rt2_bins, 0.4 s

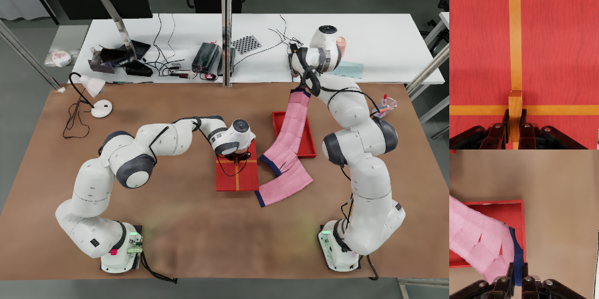R 720 -392 282, 5 1 -100, 100 2 5, 12. L 377 -47 92, 0 1 -100, 1 -100 -1, 15. Camera -145 21 1271, 45 0 -89, -1 -100 0

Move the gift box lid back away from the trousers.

0 62 139 149 128 135 95 255 132 212 127 128 128 128 254
